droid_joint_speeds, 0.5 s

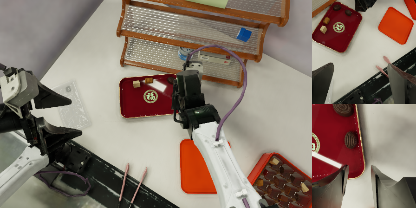R joints 44 118 89 -26 8 12, 378 21 76, 52 29 -81, 47 -88 -2, 35. L joints -2 35 69 -68 35 5, 135 213 319, 71 -56 -44, -50 -83 24, 86. Camera 150 -2 761, 23 14 -96, 51 -86 0

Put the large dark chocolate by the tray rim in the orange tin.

[0.03, 0.12, 0.07, 0.04, 0.02, 0.03, 0.60, 0.00, 0.00, 0.00, 0.00, 0.00, 0.00, 0.00]
